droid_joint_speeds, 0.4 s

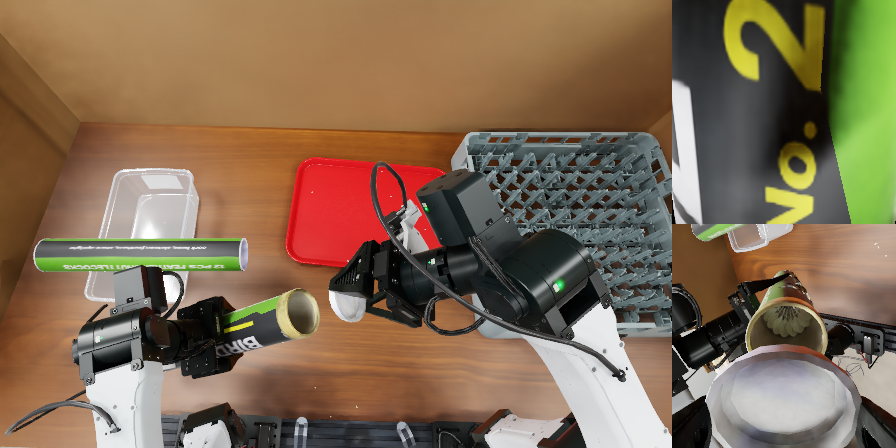R joints 36 91 118 -86 -38 58, 196 27 395, -6 74 -67, -21 -66 -72, 67. L joints 21 60 60 -86 28 -83, 167 224 210, 21 -43 -88, 97 24 11, 68. Camera 75 54 891, 41 0 -91, 3 -100 1

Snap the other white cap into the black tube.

[0.08, -0.02, -0.09, 0.14, 0.01, 0.12, 0.40, 0.00, 0.00, 0.00, 0.00, 0.00, 0.00, 0.70]
